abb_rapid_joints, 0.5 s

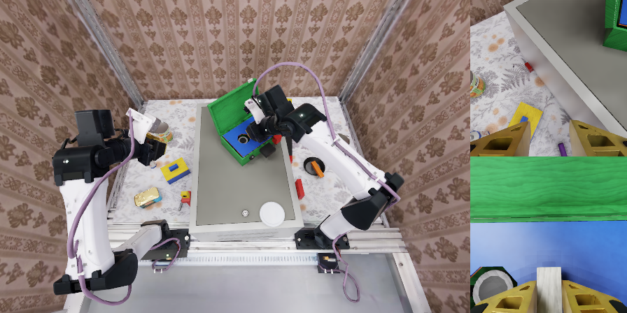R joints 38 92 100 -59 0 0, 323 -44 283, 49 40 -78, 63 -78 -1, 16. L joints 3 60 89 -77 28 28, 232 250 344, 63 -40 -67, -54 -84 0, 27. Camera -108 3 845, 50 3 -87, 0 -100 -3
T_ROB_R: MoveAbsJ [37.6,92.0,100.1,-58.9,-0.1,0.3], vmax, fine, tool0;
T_ROB_R: g_MoveTo 15.8;
T_ROB_L: MoveAbsJ [2.6,60.1,88.7,-76.7,28.0,27.6], vmax, fine, tool0;
T_ROB_L: g_MoveTo 26.6;

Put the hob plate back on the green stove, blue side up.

T_ROB_R: MoveAbsJ [37.8,91.9,99.6,-58.4,0.1,0.4], vmax, fine, tool0;
T_ROB_R: g_MoveTo 27.9;
T_ROB_L: g_MoveTo 27.5;
